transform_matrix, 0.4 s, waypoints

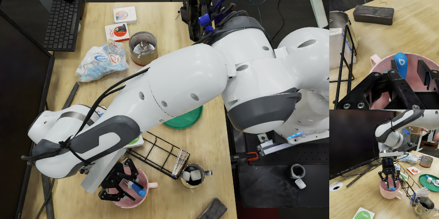R 543 245 97, -66 46 -59, 58 82 0, 36. Camera 454 275 851, 0 -37 -93, -100 1 0
matrix: -0.479 0.577 -0.661 0.543 0.343 0.817 0.465 0.245 0.808 -0.004 -0.589 0.097; gripper: 0.036

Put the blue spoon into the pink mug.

matrix: -0.506 0.573 -0.645 0.560 0.351 0.820 0.453 0.221 0.788 0.003 -0.615 0.142; gripper: 0.035
